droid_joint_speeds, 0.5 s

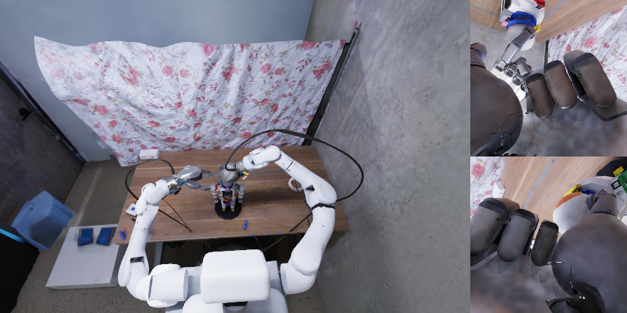R joints 27 -43 -70 -95 -43 61 23, 534 10 323, 48 0 -88, -7 -100 -3, 67, tips -53 -118 238, -56 -200 244, -20 -140 138, -1 -142 133, 16 -149 128. L joints 48 42 -8 -122 2 -10 -50, 470 105 385, -4 -58 -81, 95 -27 14, 46, tips -89 135 214, -89 194 219, -43 152 124, -25 150 119, -8 162 111. Camera -118 13 1284, 65 -4 -76, -6 -100 1

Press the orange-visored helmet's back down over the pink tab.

[0.06, -0.02, -0.09, -0.01, -0.07, -0.05, -0.10, 0.73, 0.000, 0.000, 0.000, 0.000, 0.000, 0.000, 0.000, 0.000, 0.000, 0.000, 0.000, 0.000, 0.000, 0.000, 0.000, 0.00, 0.00, 0.00, 0.00, 0.00, 0.00, 0.00, 0.50, 0.000, 0.000, 0.000, 0.000, 0.000, 0.000, 0.000, 0.000, 0.000, 0.000, 0.000, 0.000, 0.000, 0.000, 0.000]
